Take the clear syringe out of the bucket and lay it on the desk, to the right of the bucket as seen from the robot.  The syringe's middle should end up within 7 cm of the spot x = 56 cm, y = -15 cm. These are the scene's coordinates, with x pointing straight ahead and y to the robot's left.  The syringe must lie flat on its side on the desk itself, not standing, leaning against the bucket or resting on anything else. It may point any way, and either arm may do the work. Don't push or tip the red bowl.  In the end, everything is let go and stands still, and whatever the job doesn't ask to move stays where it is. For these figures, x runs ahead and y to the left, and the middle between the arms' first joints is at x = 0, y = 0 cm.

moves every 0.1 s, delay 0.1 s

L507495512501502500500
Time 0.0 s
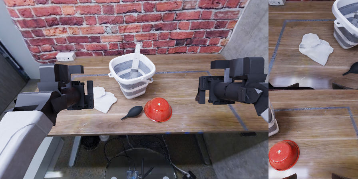C547 R575606334497568573600503501074 L447605330495567574600501506073

L513490524502504499500
L519487535503506499500
L525491540503507499500
L527496539502507499500
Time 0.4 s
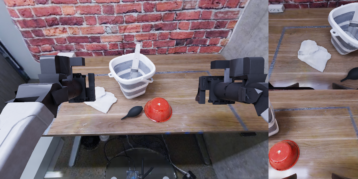C547 R575606334497568573600503501074 L450599337497563578600501503073

L521500529501505499500
L521497530502505498500
L523496531503505498500
L528494537504506498500
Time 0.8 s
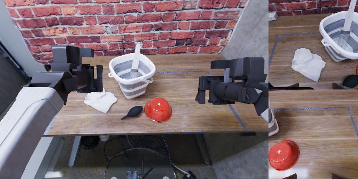C547 R575606334497568573600503501074 L456596346502560580600501497073

L525498530502506498500
L526501530502506497500
L528502531502506497500
L533502536502507497500
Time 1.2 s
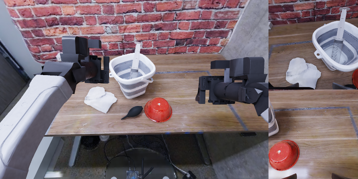C547 R575606334497568573600503501074 L463591356507555583600500491073

L530505530501507497500
L530509530501506497500
L531512530500506497500
L536513536501507497500
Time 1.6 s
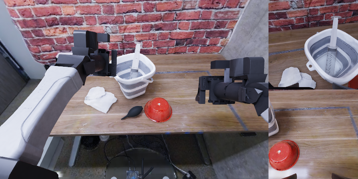C547 R575606334497568573600503501074 L470589365512551585599500486073

L531514530500506498500
L531518529499506498500
L531520530499505498500
L535520536500506498500
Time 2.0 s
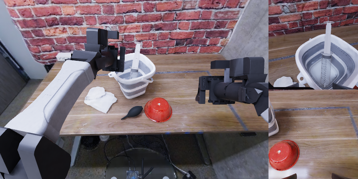C547 R575606334497568573600503501074 L478590374517548586598499481073

L530522529499505498500
L529526528499505498500
L527527528499504498500
L528526530500504498500
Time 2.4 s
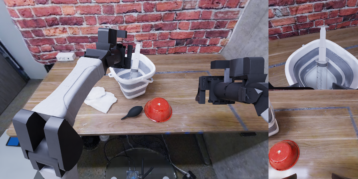C547 R575606334497568573600503501074 L486593383521546586597499477073

L528526527499504498500
L523525519498504498500
L519523516498503498500
L516522514498503498500
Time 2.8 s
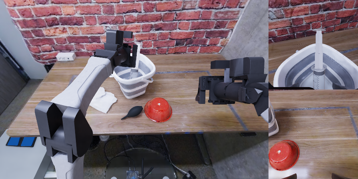C547 R575606334497568573600503501074 L491596390523544587597498475073

L516522514498502498500
L516523512497503499500
L516525510497503499500
L516525510497503499500
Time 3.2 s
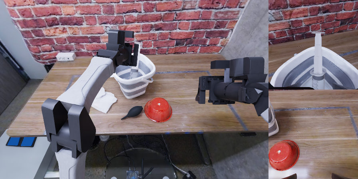C547 R575606334497568573600503501074 L493596394524542587597498474073

L515526509496502499500
L515526510496502499500
L513525508496502499500
L511524505496502500500
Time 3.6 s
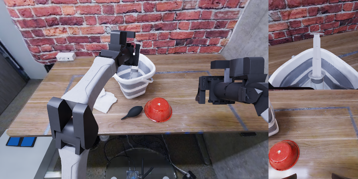C547 R575606334497568573600503501074 L495597396525541588596498474073

L510522503496502500500
L509521503496502500500
L510522503496502500500
L510522503496502500500
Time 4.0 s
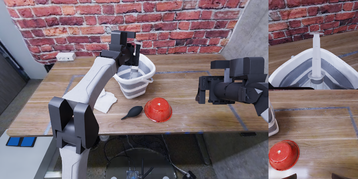C547 R575606334497568573600503501074 L495598396525541588596498474073

L509523503496502500500
L509523503496502500500
L509523503496502500500
L509523502496502500500
L509523502496502500500
L508522502496502500500
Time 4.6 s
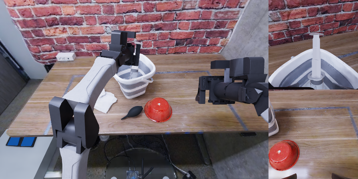C547 R575606334497568573600503501074 L495598396525541588596498473073

L507521501496502500500
L507520501496502500500
L507520501496501500500
L506521501496501500500
L506520501496501500500
L506521501495501500500
L506521501495501500500
L506521501495501500500
L506519500496501500500
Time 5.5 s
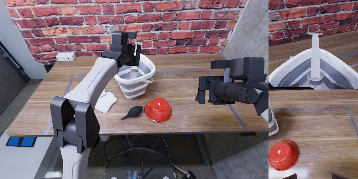C547 R575606334497568573600503501074 L496598397526541588596498473073

L505517500496501500500
L505516500496501500500
L505516500496501500500
L505516500496501500500
L508529503494501501500
L510543507492501501500
L511555510490501502500
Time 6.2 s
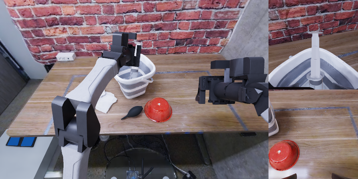C547 R575606334497568573600503501074 L497601398526542587596497473073

L511560511489500502500
L510555510490500502500
L507541506491500502500
L505532503492500502500
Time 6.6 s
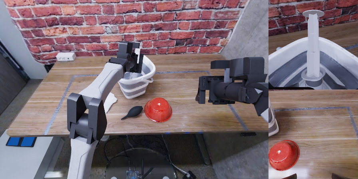C547 R575606334497568573600503501074 L500617402526549583596497472073

L503527501493499502500
L502528499493499502500
L502532497492499502500
L501533497491499502500
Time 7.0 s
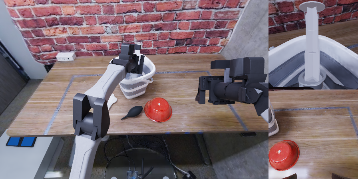C547 R575606334497568573600503501074 L501620404526550583596497472073

L501532497491499502500
L500529496492499503500
L500527495492499503500
L500526495492499503500
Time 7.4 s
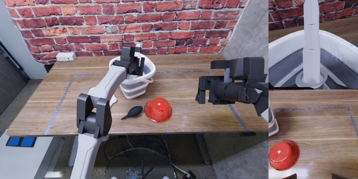C547 R575606334497568573600503501074 L502625406525552581596496472073

L500525495492500502500
L500524494492500502500
L499523492493499502500
L498521493493499502500
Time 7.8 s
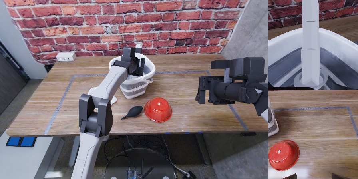C547 R575606334497568573600503501074 L502626406525553581596496472073

L498520492493499502500
L498520492494499502500
L498520493494499502500
L498520493494499502500
L498520493493499502500
L498520493493499502500
L498520493494499502500
L498520493494499502500
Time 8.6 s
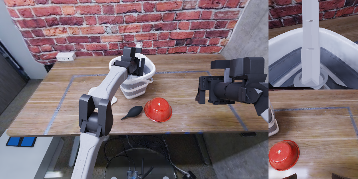C547 R575606334497568573600503501074 L502626406525554581596496473073

L498520493494499502500
L498520493494499502500
L498520493494499502500
L498520493494499502500
L499520493494500502500
L499519493494500502500
L499516494495500502500
L499514495496500502500
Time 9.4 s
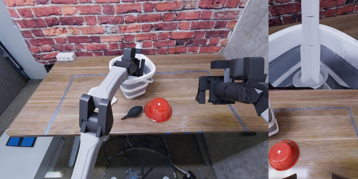C547 R575606334497568573600503501074 L502628406525555579596496473073

L499513496496500502500
L499513496496500502500
L499512497497500501500
L499510498
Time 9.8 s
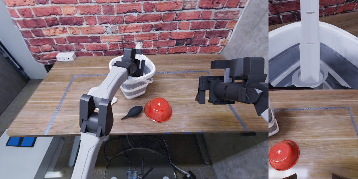C547 R575606334497568573600503501074 L502629405525557579596496473073

L499508498
L499507498
L499506498
L499504499
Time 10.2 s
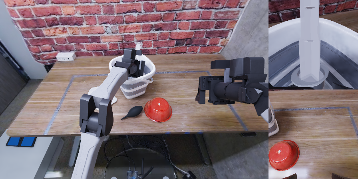C547 R575606334497568573600503501074 L502631405525558578596496473073

L500502500
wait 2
L497504504
L495507508
L495507508
L495503507
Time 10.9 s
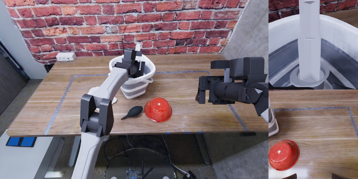C547 R575606334497568573600503501074 L502633405524558577596496473073

L495498503
L496492504
L496491504
L496491504502500500460
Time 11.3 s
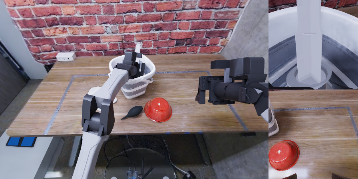C547 R575606334497568573600503501074 L502635405524559577596496473073

L495492504501500500460
L495492504501500500472
L496493503501500500487
L497492503502500500488
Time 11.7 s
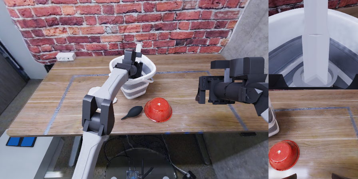C547 R575606334497568573600503501074 L502635406524560577596496473045

L496492503502500500488
L496482505504500499490
L497471507506500498490
L498457510510499497490
L499442512514499495490
L499432515517498494490
L499434514516498494490
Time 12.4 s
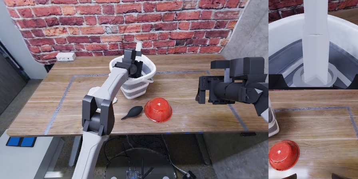C547 R575606334497568573600503501074 L502633406524559577596496473045

L499419514520498492490
L499426512518498493490
L498419511520498491490
L498420510519498492490
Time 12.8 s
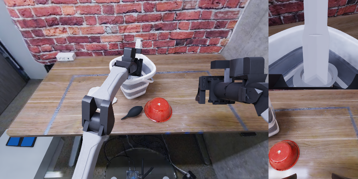C547 R575606334497568573600503501074 L502629407525555580596495474045

L498421509519498493490
L497426508518499494490
L497415508521498492490
L497418508520498493490
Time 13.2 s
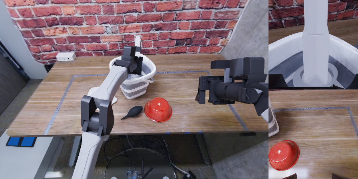C547 R575606334497568573600503501074 L503625408525552582596493475045

L497422507519498493490
L496428507517499494490
L496431506516499495490
L496419505520498492490
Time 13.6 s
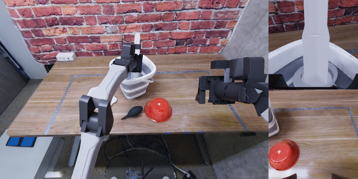C547 R575606334497568573600503501074 L503621409526548584596492475045

L496419505520498492490
L495420505519498493490
L495423506519498494490
L495414504521498492490
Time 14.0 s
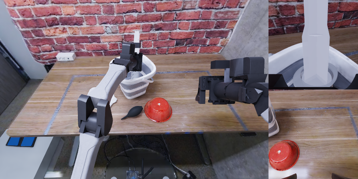C547 R575606334497568573600503501074 L503618409526546585596491475045

L495417504520498492490
L495419503519498492490
L495425503518498493490
L494417502521497492490
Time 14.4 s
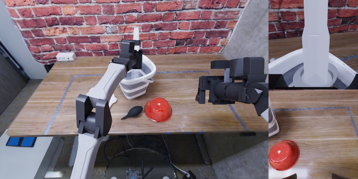C547 R575606334497568573600503501074 L503614409527542587596490475045

L494422502519498493490
L494425502518498493490
L494427502518498494490
L493429502517498494490
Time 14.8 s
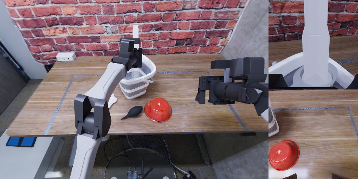C547 R575606334497568573600503501074 L504611409527538588596488476045

L493414500521497491490
L493416499520497492490
L493418499520498492490
L492423500519498494490
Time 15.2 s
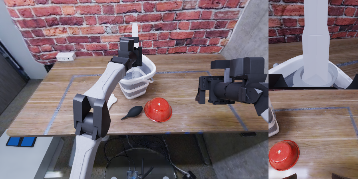C547 R575606334497568573600503501074 L504607410527535590596486476045

L493416498521497491490
L493422498519497492490
L492426498518497493490
L492414497521497491490
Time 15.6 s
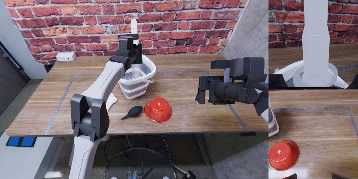C547 R575606334497568573600503501074 L504602410528530591596484476045

L492417496520497492490
L491420496519497492490
L491425496518497494490
L491432496516497494490
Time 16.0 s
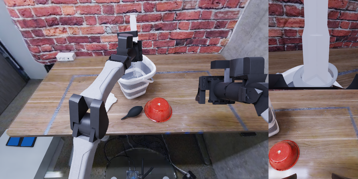C547 R575606334497568573600503501074 L504597410528525593595482476045

L492422494518497491490
L492423494518497492490
L491424494518497493490
L491427494517497494490
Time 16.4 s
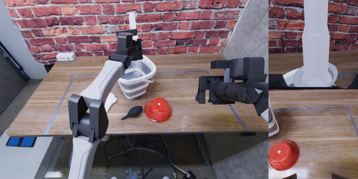C547 R575606334497568573600503501074 L505595410528522593595480476045

L492416492519497491490
L492419492519497491490
L492420492518497492490
L491422492518498493490
